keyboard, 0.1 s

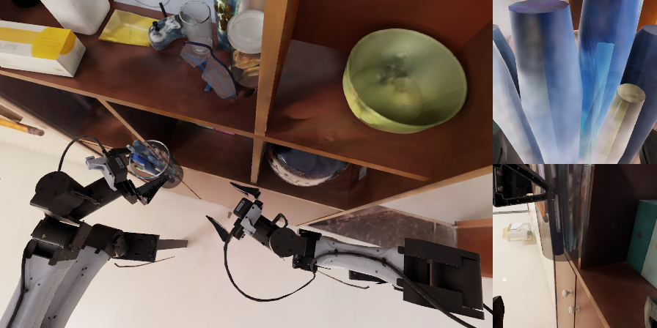R -56 608 92, -82 5 56, 56 -3 83, 98. L -219 554 176, 79 17 59, 60 -3 -80, 88. Camera 781, 0 95 30, 100 0 0

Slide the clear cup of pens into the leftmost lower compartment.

R> f1 L> a9 f3 w2 q1 x19
